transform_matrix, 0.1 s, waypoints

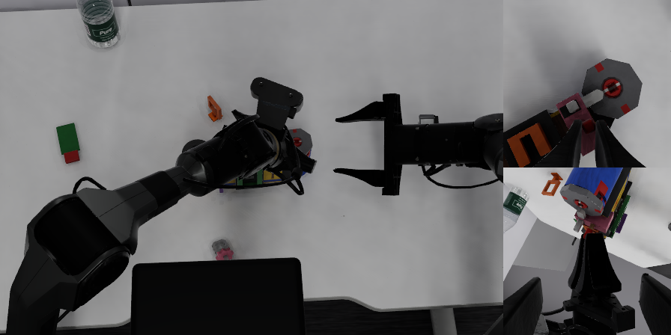R 327 -148 160, 27 85 -46, -90 5 -44, 68. L 353 -49 110, 44 -23 -87, -45 -89 0, 9. Camera -193 17 1144, 45 -2 -89, -5 -100 0
right matrix: 0.347 -0.897 0.274 0.327 -0.532 0.052 0.845 -0.148 -0.773 -0.439 -0.459 0.160; gripper: 0.068
left matrix: 0.773 -0.454 0.443 0.353 -0.394 -0.891 -0.226 -0.049 0.497 0.000 -0.868 0.110; gripper: 0.009

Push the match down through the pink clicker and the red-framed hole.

right matrix: 0.347 -0.899 0.268 0.326 -0.530 0.048 0.847 -0.149 -0.774 -0.436 -0.459 0.160; gripper: 0.070
left matrix: 0.768 -0.453 0.452 0.353 -0.392 -0.891 -0.228 -0.049 0.506 -0.002 -0.863 0.105; gripper: 0.000
